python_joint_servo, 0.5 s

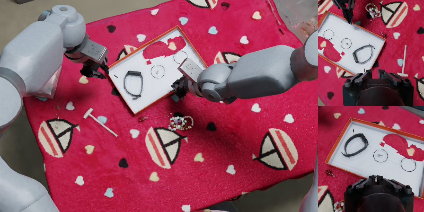R joints -151 -71 63 94 118 -6 15, 493 -60 58, 33 30 -89, 66 -75 -1, 6. L joints 141 69 -61 -70 -43 -17 50, 535 143 159, -10 -21 -97, -76 64 -6, 16. Camera 132 61 1302, 24 -5 -97, -20 -98 0
right.servo_j([-2.629, -1.232, 1.093, 1.645, 2.052, -0.100, 0.254])
right.gripper.move(0.006)
left.servo_j([2.464, 1.202, -1.059, -1.228, -0.749, -0.304, 0.872])
left.gripper.move(0.016)

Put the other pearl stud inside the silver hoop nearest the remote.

right.servo_j([-2.658, -1.248, 1.047, 1.326, 1.811, -0.162, -0.148])
right.gripper.move(0.000)
left.servo_j([2.500, 1.290, -1.090, -1.331, -0.648, -0.218, 0.785])
left.gripper.move(0.026)
